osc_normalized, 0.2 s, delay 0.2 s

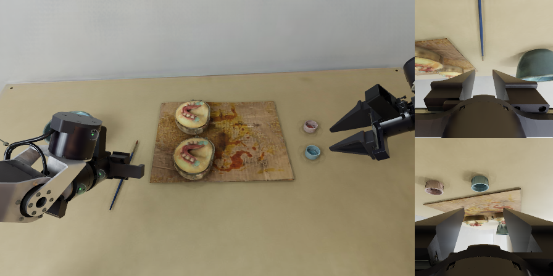R 328 -244 72, 25 70 -67, -93 36 3, 55. L 313 211 65, 76 -14 -63, 20 98 2, 31. Camera -66 46 515, 68 -4 -73, -6 -100 -1

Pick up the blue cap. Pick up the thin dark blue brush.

[0.003, -0.002, 0.007, 0.000, 0.000, 0.000, -0.28, -0.002, 0.003, 0.005, -0.004, 0.000, -0.003, 0.28]
